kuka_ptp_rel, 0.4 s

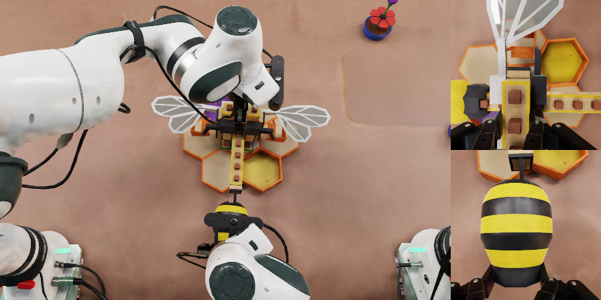R joints -13 -54 103 -124 49 128 69, 6 25 116, 27 1 -96, -9 -100 -4, 57. L joints -76 19 19 -107 -8 128 41, 339 -13 196, 0 -6 -100, -100 7 0, 32. Camera -89 19 1042, 36 1 -93, 0 -100 -2

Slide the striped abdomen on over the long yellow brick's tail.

R: PTP_REL {A1 0.00, A2 0.00, A3 0.00, A4 -0.05, A5 0.00, A6 0.05, A7 0.00}
R: GRIP(16.7)
L: PTP_REL {A1 -0.58, A2 1.34, A3 0.06, A4 2.43, A5 0.84, A6 -1.59, A7 -1.64}
L: GRIP(44.0)
